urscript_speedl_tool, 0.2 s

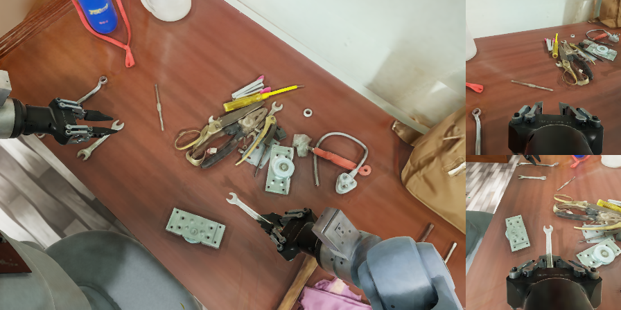R 57 678 152, -52 75 41, 62 0 79, 11. L -257 662 350, 66 69 29, 42 -2 -91, 32. Camera 751, 0 92 39, 100 0 0

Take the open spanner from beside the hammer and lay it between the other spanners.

speedl(in_tool([0.190, 0.012, 0.120, -0.05, 0.02, 0.07]), a=5) # right
rq_move(255) # right
speedl(in_tool([0.101, 0.064, 0.028, -0.89, -0.02, 0.87]), a=5) # left
rq_move(175) # left
